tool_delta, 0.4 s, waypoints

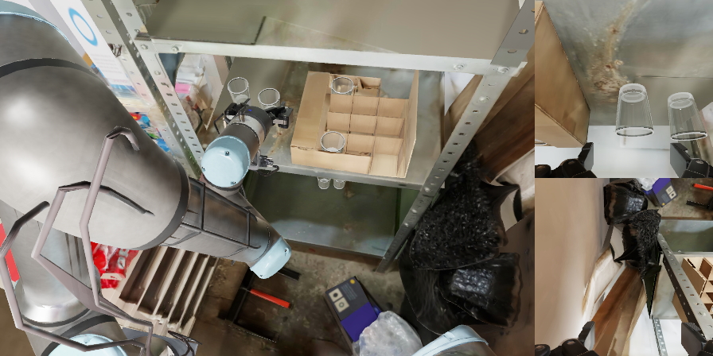R 422 326 224, 10 87 49, -98 0 20, 87. L -72 646 562, 17 51 84, -98 -1 20, 80. Camera 751, -9 87 49, 99 11 0

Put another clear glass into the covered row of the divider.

R500500500500500500501 L499508506500499500501
